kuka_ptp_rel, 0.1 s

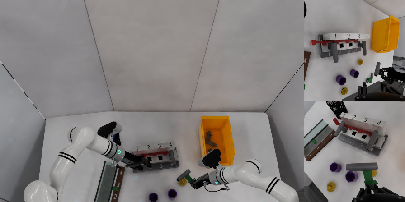R joints 37 73 -133 -89 -90 -54 180, 325 -133 121, 8 45 -89, 58 -75 -32, 14. L joints -59 -77 121 54 64 82 161, 371 76 242, -12 -63 -77, 4 -78 63, 33. Camera 56 58 1359, 48 -2 -88, -3 -100 0

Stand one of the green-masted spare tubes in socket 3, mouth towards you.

R: PTP_REL {A1 0.14, A2 1.16, A3 0.94, A4 1.43, A5 1.81, A6 0.01, A7 -4.01}
R: GRIP(0.0)
L: PTP_REL {A1 -0.06, A2 -0.03, A3 0.03, A4 -0.11, A5 0.02, A6 0.06, A7 0.08}
L: GRIP(34.1)
